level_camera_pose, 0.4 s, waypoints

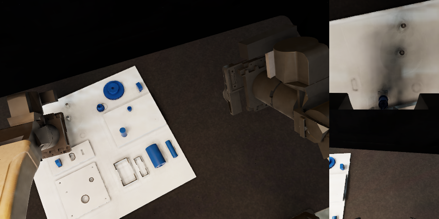R 173 536 262, -30 67 68, 91 -1 41, 73. L -265 728 176, -9 94 34, 97 -1 26, 28. Camera 756, 1 93 37, 100 -1 0
R543634316470567568591499541073 L434682294491594534597499526028

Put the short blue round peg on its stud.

L434669299488587548597500525028
